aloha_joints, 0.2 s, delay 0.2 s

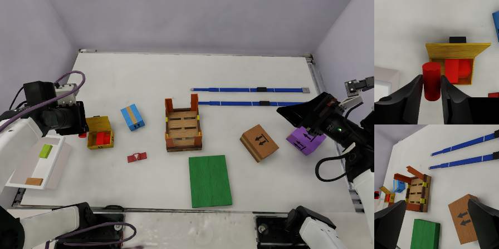R joints -24 57 38 -8 -50 22, 300 -287 216, 83 47 -29, 18 -74 -65, 91. L joints 12 79 51 -33 2 6, 299 375 97, 50 7 -86, 13 -99 -1, 24. Camera 9 3 706, 45 1 -89, 2 -100 -1
[0.214, 1.373, 0.893, -0.579, 0.042, 0.105, 0.26, -0.425, 0.998, 0.662, -0.133, -0.865, 0.377, 0.99]

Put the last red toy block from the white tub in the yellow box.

[0.205, 1.387, 0.832, -0.503, 0.043, 0.092, 0.18, -0.425, 0.998, 0.662, -0.133, -0.865, 0.377, 1.00]
